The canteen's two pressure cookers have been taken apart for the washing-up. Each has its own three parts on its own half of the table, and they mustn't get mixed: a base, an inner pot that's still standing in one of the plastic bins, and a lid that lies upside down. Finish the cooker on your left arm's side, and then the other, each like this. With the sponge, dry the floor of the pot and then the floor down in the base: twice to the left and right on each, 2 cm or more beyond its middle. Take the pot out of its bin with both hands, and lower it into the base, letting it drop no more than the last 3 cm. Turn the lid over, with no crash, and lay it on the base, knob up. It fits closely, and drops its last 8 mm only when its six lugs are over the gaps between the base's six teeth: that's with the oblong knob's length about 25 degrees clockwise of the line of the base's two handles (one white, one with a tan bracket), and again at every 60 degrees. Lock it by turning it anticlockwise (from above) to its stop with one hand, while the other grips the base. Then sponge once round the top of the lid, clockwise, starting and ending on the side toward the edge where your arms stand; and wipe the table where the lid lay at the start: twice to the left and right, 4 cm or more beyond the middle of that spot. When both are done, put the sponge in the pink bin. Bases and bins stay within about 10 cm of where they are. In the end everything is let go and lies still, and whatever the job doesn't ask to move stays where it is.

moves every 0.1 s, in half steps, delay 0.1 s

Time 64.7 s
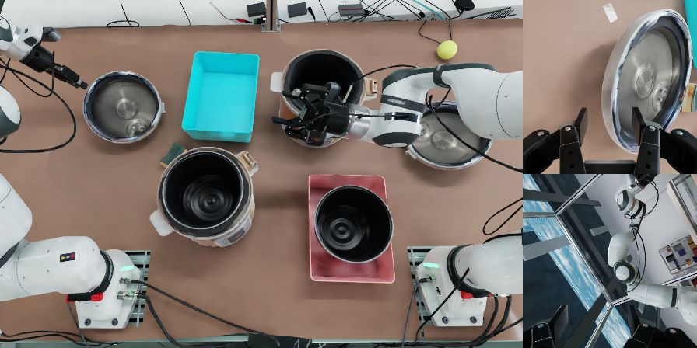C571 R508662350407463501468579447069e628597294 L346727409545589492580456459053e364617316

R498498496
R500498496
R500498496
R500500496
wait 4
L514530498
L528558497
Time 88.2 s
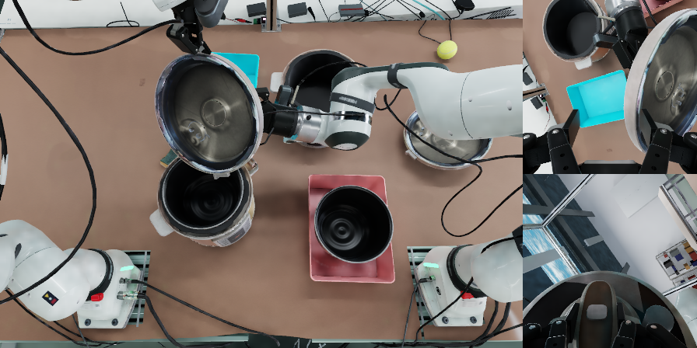C571 R475658346405468505472576442044e617602299 L479618360519597516463522410082e389590266

R499448518502500512490 L497530476494502502506
R501464518500502510490 L497524482
R504484514 L496514488
R504498510 L500504492
R502506506 L502498496
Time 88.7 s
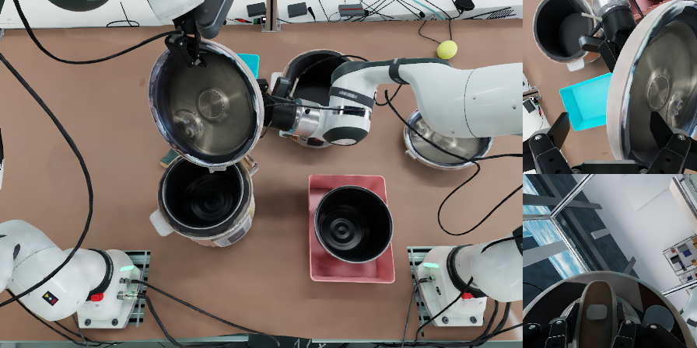C571 R474651348407463504467576444044e618601298 L478622357519597513462519410088e388590264

R500506502 L504496500
R500508502 L504498502
R500508500 L502500504
R500508500 L491470480
R500506502 L477442455
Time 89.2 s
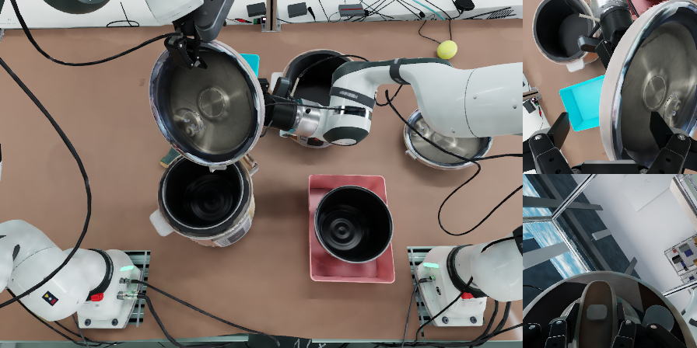C571 R475651348407463505467575443044e618601299 L478621357519597513461520410088e387590263

R500504502 L460418435498498502500
L446404420494496502500
L404436437470486499500
L365476460446476496500
L334516491428470496500
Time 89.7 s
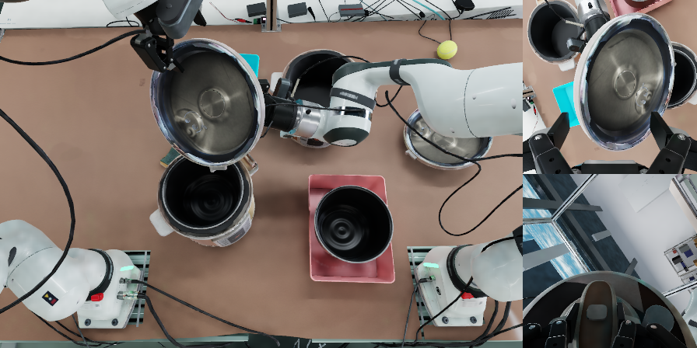C571 R475652349407463505467575442044e618602299 L466609343520598504464511408088e383589260

L322538512420466495500
R492504490526492489490 L325546516416468495500
R489512480553486478490 L333552515416470495500
R483516467575480468490 L348566509414470497500
R481518467587480463490 L356576501412470497500
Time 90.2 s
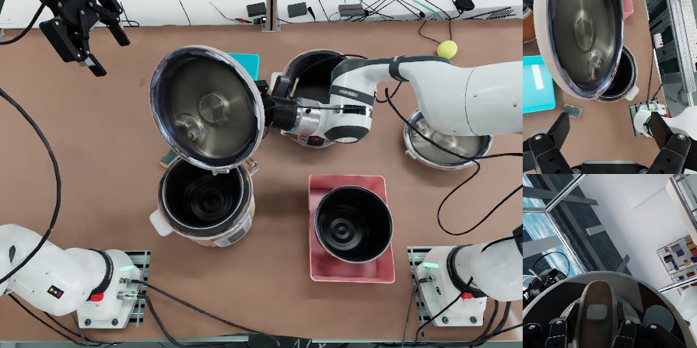C571 R474653345405468494474585455044e618601298 L431617343529587459484462409088e380590266

R477508463591480463490 L383604482414472497494
R475496455595480463490 L405626467416474495494
R472478441597482465490 L444646444426476496489
R470464435599482469490 L474654425432478496494
R470462431601482473490 L499656414442482496489
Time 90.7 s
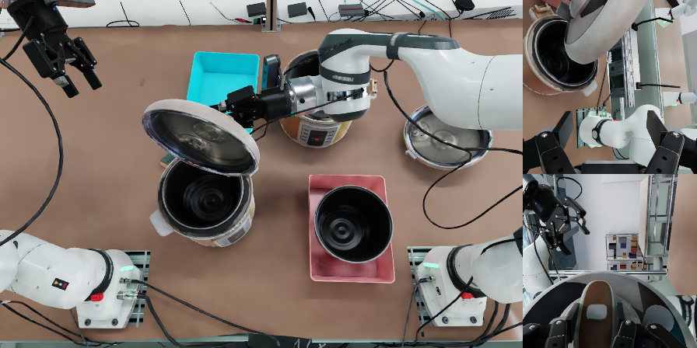C571 R469655336405499470497600506044e618600294 L413641337541557429496423437078e379591275

R472464435603482475490 L513658412448482496494
R474480443605484481490 L519658413452482496489
R474494449607484485490 L517658412452480496494
R473510457606484489490 L515658416452480496489
R473520463608484491490 L515660420452480496494
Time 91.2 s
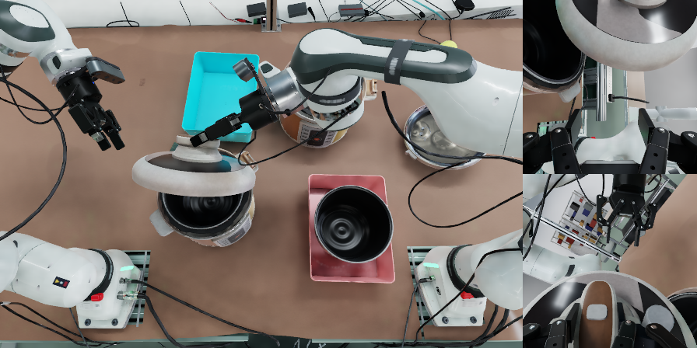C571 R463654319412532465502577564044e617596284 L416672319550532420500407463066e379592278

R477542475610484497490 L512660424452482496489
R480558487612482502490 L512662426452482496494
R488566498604484503490 L512650436454484497490
R492570508598484501490 L510636444456486497495
R493554518580488503490 L507604462466490497494
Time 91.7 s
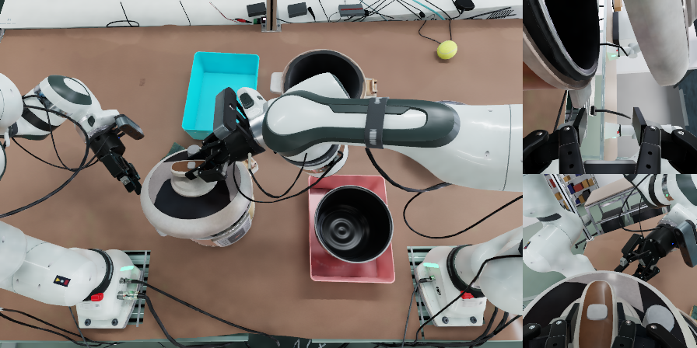C571 R459667309416550479492527596044e614596280 L419701303560509420501401489051e383597292

R491534526564492502490 L505578478474492497500
R491506532544496503490 L500544494484496497500
R491486538532500505490 L498520504490498500500
R493474538524502505490 L498506512
R493470538522504505490 L497500516
